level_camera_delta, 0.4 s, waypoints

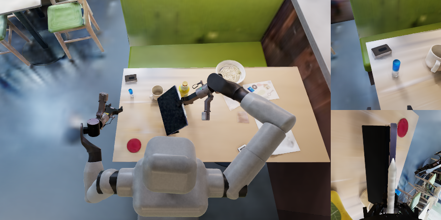R 76 961 458, -68 73 -10, -70 -68 -22, 11. L -322 1072 498, 21 62 76, 97 -1 -26, 71. Camera 1195, -1 91 41, 100 1 0

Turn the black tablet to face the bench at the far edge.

R445473595499555499489
